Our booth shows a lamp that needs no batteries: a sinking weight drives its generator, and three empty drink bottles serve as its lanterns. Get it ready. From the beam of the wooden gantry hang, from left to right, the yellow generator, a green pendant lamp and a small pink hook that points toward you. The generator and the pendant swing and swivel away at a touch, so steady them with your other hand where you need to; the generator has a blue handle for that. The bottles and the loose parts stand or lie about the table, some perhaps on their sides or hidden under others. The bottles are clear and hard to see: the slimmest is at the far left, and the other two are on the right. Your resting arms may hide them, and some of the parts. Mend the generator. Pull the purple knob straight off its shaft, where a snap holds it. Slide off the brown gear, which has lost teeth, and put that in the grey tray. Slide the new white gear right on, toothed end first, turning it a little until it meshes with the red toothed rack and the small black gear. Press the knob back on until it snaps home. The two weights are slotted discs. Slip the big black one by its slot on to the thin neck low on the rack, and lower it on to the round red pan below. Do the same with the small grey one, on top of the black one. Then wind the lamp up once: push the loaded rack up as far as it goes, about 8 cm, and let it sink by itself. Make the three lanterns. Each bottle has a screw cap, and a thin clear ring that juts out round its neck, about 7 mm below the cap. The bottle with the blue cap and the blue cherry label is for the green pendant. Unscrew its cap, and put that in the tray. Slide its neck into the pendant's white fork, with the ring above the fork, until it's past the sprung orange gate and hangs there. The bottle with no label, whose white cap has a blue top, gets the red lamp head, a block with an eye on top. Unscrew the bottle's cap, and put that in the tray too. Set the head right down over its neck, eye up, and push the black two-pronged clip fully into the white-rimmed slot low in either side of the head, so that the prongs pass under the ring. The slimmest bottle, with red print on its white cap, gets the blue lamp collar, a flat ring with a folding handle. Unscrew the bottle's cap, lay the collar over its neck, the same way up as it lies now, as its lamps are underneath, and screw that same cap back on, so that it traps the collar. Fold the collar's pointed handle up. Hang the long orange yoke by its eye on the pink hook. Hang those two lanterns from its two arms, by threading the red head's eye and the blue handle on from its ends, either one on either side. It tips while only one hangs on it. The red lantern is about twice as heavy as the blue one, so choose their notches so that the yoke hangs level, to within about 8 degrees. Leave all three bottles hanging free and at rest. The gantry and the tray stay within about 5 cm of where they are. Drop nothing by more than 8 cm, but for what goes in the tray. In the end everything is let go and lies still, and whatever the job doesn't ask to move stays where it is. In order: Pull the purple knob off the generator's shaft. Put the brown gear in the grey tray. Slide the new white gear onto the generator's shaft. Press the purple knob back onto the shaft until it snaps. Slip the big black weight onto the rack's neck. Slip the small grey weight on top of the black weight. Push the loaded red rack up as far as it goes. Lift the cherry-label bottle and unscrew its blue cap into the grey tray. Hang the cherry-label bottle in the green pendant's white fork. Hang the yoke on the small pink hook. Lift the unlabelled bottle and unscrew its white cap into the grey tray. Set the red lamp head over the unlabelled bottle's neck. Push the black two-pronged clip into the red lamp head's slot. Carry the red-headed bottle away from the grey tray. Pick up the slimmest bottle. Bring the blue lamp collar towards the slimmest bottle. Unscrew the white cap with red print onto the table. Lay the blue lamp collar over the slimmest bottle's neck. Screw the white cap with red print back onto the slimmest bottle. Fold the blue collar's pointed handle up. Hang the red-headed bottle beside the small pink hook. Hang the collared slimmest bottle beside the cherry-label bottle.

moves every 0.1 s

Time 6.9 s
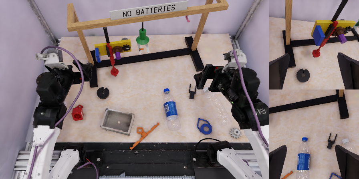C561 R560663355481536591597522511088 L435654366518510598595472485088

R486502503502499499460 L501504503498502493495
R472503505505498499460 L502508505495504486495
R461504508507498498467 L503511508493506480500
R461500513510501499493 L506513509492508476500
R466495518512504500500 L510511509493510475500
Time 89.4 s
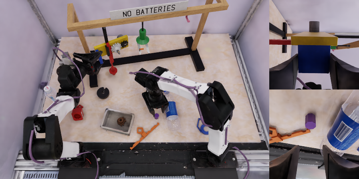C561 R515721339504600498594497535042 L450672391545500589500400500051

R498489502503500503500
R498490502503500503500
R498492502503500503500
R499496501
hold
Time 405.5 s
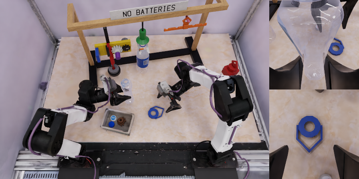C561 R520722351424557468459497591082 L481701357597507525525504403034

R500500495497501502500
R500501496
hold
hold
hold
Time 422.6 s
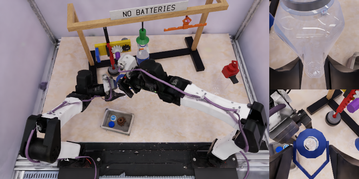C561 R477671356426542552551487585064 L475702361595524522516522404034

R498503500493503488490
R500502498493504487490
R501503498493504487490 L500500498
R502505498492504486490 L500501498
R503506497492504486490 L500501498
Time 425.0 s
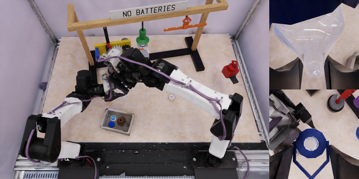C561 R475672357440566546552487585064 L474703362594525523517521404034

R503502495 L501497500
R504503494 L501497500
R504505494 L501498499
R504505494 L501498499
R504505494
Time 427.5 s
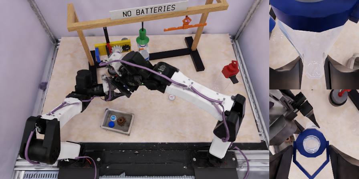C561 R478675355443569545551487585064 L475700361595523521515523404034

R495493504502500503490 L499505502
R495492504502500503490 L498505501
R495492503502500503490 L499504500
R496492503502500503490 L499504500
R497493502501500503490 L500503499
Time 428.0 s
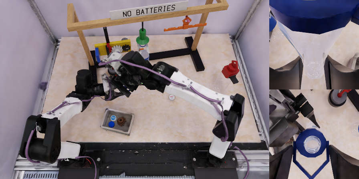C561 R477675355443568545551487585064 L475701362595523522516523404034

R497493502501500503490 L499503499
R497493502501500503490 L499504498
R500493502501499503490 L499504498
R502494502501499503490 L500504498
R505494502501499503490 L500504498
R507495502 L499504498
R507495502 L499504498
R507495501 L499504498
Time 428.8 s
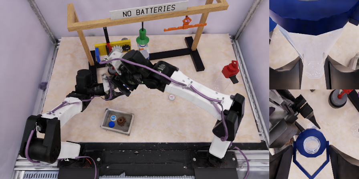C561 R477675356441568545551488585064 L475701362595523522517524404034

R508495499 L500503497
R508495498 L500503497
R508496498 L501502497
R508496498 L501501497
R506499499 L501500498
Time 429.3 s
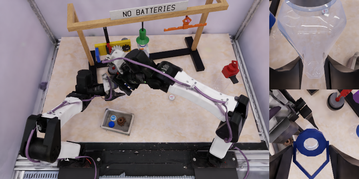C561 R478671356439564546551488585064 L475702362594524522517522404034

R504505500
R502510500499500496490
R501510499498500496490
R501510499498500497490
R501509499498500497490
R501509499498500497490 L500498499
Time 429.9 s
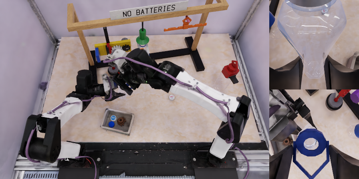C561 R479671356439564546551487585064 L475702362594525522517522404034

R501508499498500497490 L500498499
R500507499 L500498499
R499506500 L501497499
R499502500 L501497500
L501495501
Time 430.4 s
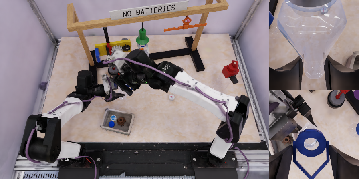C561 R479673356440566545551488585064 L475703361594525522517521404034

L501495501
L501496501
L501495501
L501496501
L501496501
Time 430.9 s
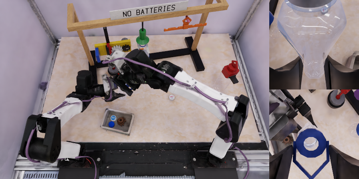C561 R479673356440566545551488585064 L475703361594525522517521404034

L501496501
L500496501
R499499500 L501496501
R498498499 L501496501
R497498499 L501496501
R496498500 L500496501
R496499501 L501496501
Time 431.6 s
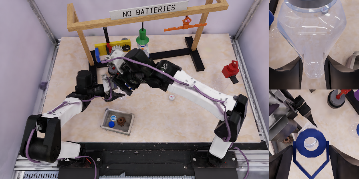C561 R478673356441567544550488586064 L474703361594525522517521404034

R496500501 L501496501
R496503501 L501496500
R496505501 L501496500
R496508502 L501496500
R496511502 L501496501
R496511502 L501496501
R497511502 L501496500
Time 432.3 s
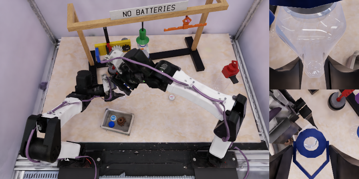C561 R477673356439566545550488586064 L474703362594525523518521404034

R500511502 L502497500
R501511502 L501497500
R501511501 L501497500
R501511501 L501497500
R501512501 L501497500
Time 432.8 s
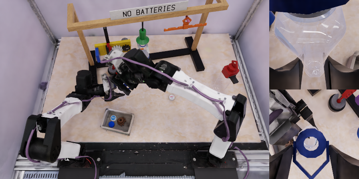C561 R476672356439565545550488586064 L474703362594525523518521404034

R502512501 L501498500
R502512501 L501498499
R503513501 L501498499
R503513501
R504511501499505500490
R505509500499508501490
R506508500499511503490
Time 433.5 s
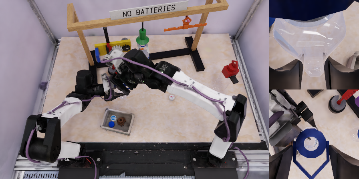C561 R476672356438564546551489585064 L474702362594525523518521404034

R508506501500514503490
R510504501500514504490
R512503501500514504490
R514504502500510505490
R516505504501508506490
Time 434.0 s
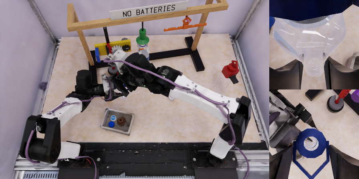C561 R476672355438559551559493580064 L475702361595524521516522404034

R517505504502506507490 L499502501
R518505504502504507490 L498502502
R517504504503504506490 L498502503
R516503504504504504490 L497503503
R513502503505505503490 L497503503
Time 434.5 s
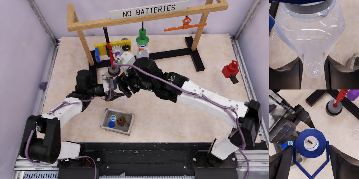C561 R478671355433550554561496579064 L475701361595523521516522404034

R511501502505505501490 L498503502
R509501501505505500490 L498503502
R508501500506506500490 L498504501
R509502501505506499490 L498504501
R509501502504505499490 L499504501
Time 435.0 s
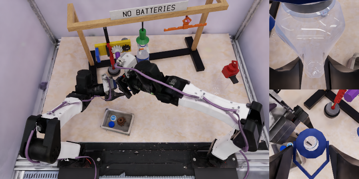C561 R478671355433547558563494578064 L475701361595523521516523404034

R509502502503504499490 L499504500
R509502502502503499490 L499504501
R509502502502503499490 L499504501
R509502501502503499490 L499504500
R509502501502503498490 L499504500
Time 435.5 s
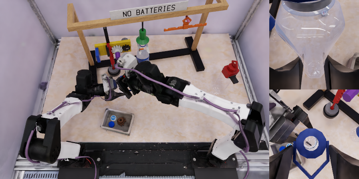C561 R478671355433546559563493577064 L475701361595523521516523404034

R508502501501503498490 L499504500
R505501501 L499503500
R503501500 L499503500
R503501500 L500503499
R502501499 L500503499
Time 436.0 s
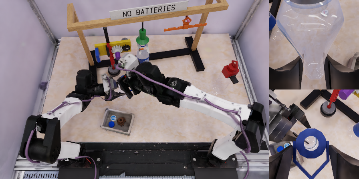C561 R480671356435546561565492575064 L475701362595523522516523404034

L500503499
L499503499
L500503499
L500503499
L500503499
L499503499
L500502499
L500502499
L500502499
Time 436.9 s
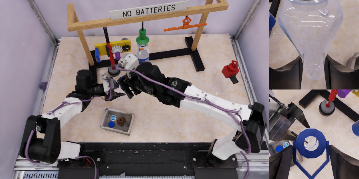C561 R481672356436546562566491575064 L475701361595524522516522404034

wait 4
R498500499503498502490
R498500498506497503490
R497500498509496505490
R496499498511496505490
R494498498512496506490
R493498497512496506490 L500498501
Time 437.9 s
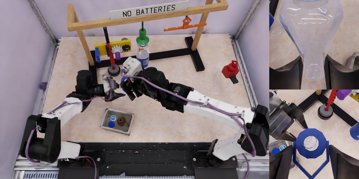C561 R482673355433538564564486576064 L475702361595524521516521404034

R493498498509497505490 L500498501
R493498498506497503490 L500498501
R493498498503498502490 L500498501
R493497499502498502490 L500498501
R493493500502499503490
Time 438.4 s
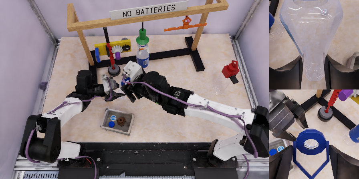C561 R482674355431535564562483576064 L475702361595524521516522404034

R493492501502499503490
R493492501502499504490
R493492501502499504490
R494492501502499504490
R495492500501499503490
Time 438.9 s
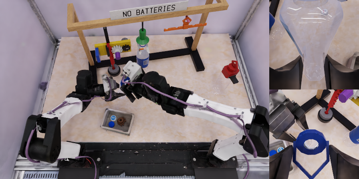C561 R481674355431534564562483576064 L475702361595524522516522404034

R496493500
R497494500
R498494500
R498494500
R498494500
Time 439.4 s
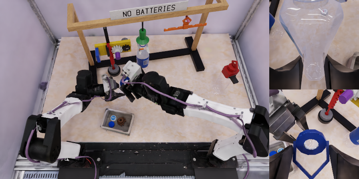C561 R480674355431533564562483576064 L475702361595524521516522404034

R499495500
R499495500
R499495500
R499495500
R499496500
R500496500
R500497500
R500498500
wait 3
R500499501499502502490
R500499502497502503490
R499499503495503505490
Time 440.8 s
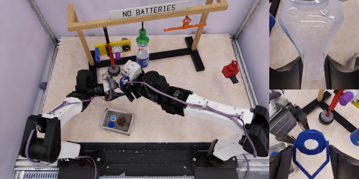C561 R480673355430532564562484577064 L475701362595524521516523404034

R499499503494503506490
R499500504494503506490
R499500505493504506490
R499500504495503505490
R499500504496502504490
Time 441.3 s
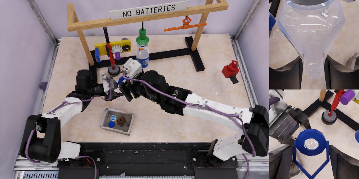C561 R479672355430532564565492576064 L475701362595524521516522404034

R501500504498501502490
R501500504
R502502504
R503504504
R503504504
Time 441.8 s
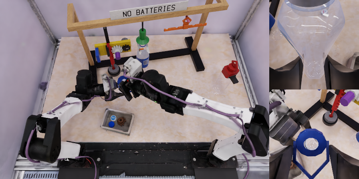C561 R478671355429531563565494576064 L475702361595524521516522404034

R502504503
R502504502
R502504501
R501505501
R501504501
R501504501
R501504500
R501504500
R501503500
R501503500
R501503500
R501503500
R501503500
R501503500
R501503500
R501503500
R501502500
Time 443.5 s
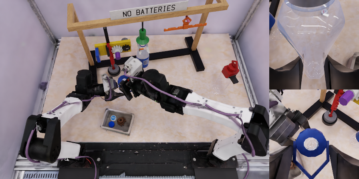C561 R479672355429531563565494575064 L475702361595524521516522404034

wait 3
R500502500
R499502500
R499503500
R499503501
R498504501
R498504501
R498504501
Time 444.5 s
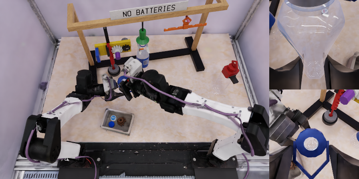C561 R478673356429531563565494575064 L475702362595524522517522404034

R498505501
R499505501
R499506501
R499508502
R499509502
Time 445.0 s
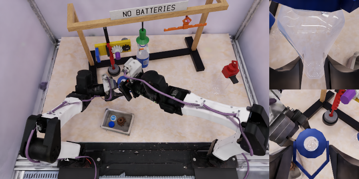C561 R478674356429531564565495575064 L475702362595524522517522404034

R499510502
R499509502
R499504501
R499503500
R500503500
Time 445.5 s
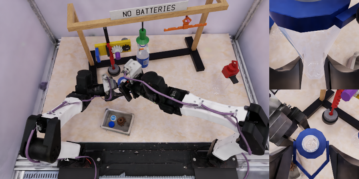C561 R478676356430531564566495575064 L475702362595524522517522404034

R500503500
R500503500
R500502500
R500502500
R500502499
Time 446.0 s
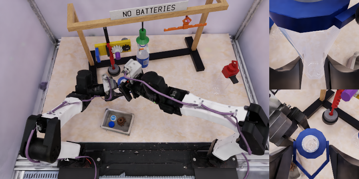C561 R478677357429531564566495575064 L475702362595524522517522404034

R500502500
R500502500
R500502500
R500502499
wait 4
R500501500500500500514
R500502500500500500514
R500501500500500500513
hold
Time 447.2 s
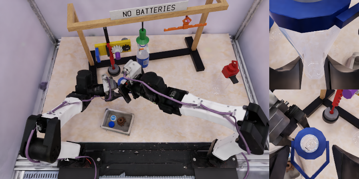C561 R478678357430532563565495575077 L475702361595524521516522404034

R500496500
R500495500
R500495499
R500496500
R500496500
R500496500
R500496500
R500496499
R500496500
R500496500
R500496500
R500496500
R500496499
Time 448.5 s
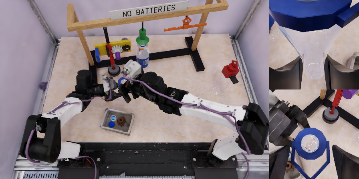C561 R478678357430532563566495575077 L475702361595524521516522404034

R501497499
R501497499
R500498500
hold
hold
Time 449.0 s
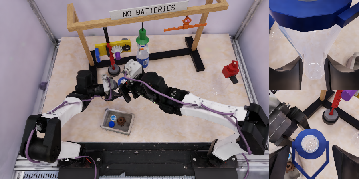C561 R478677357429531564566495575077 L475702361595524521516522404034

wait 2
R504494496
R508487493
R516482487498500497500
R523479483496501496500
R530495482491502490500
R533510482487502486500
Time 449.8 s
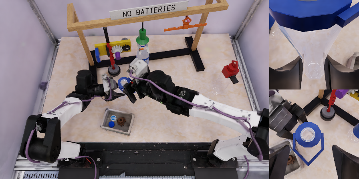C561 R484672353430533563566494575077 L475702361595524521516522404034

R526519486487502487500
R529530487484502484500
R531533487482502483500
R526524490485502487500
R529524491484502486500
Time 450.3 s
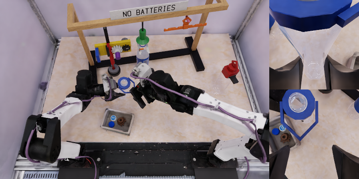C561 R495682349440555558566494575077 L475702361595524522516522404034

R530526492483502486500
R525520494485502488500
R527524496484502487500
R528530496482501485500
R523527497484501487500
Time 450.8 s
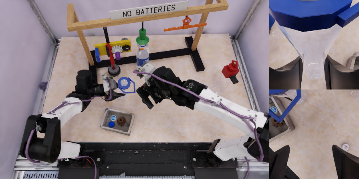C561 R505689349451571551568496573077 L475702361595524522516522404034

R527531500483501484500
R529531500482499483500
R524523501485499486500
R528526503484499485500
R529528502483498484500
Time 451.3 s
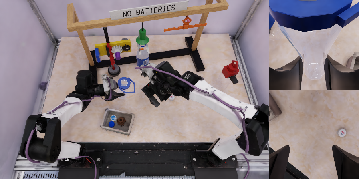C561 R514698351464585539570497571077 L475702361595524522516522404034

R524523502485498486500
R528526506483499485500
R529527506482498484500
R526522507484498486500
R529524510483499485500
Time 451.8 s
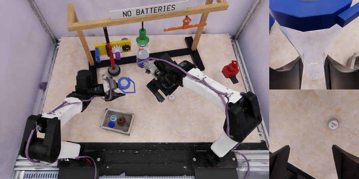C561 R523707358479594526571496570077 L475702361595524522516522404034

R528523508483498486500
R527521511484499486500
R521516504486498489500
R519513500487498490500
R517509499488498491500
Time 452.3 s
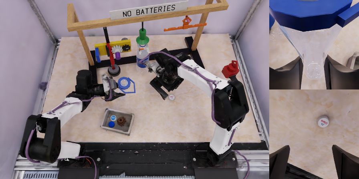C561 R530713364490598515571497570077 L475702361595524522516522404034

R517509502489499491500
R518510501489499492500
R516510497489499492500
R515507496490499492500
R514506497491499493500
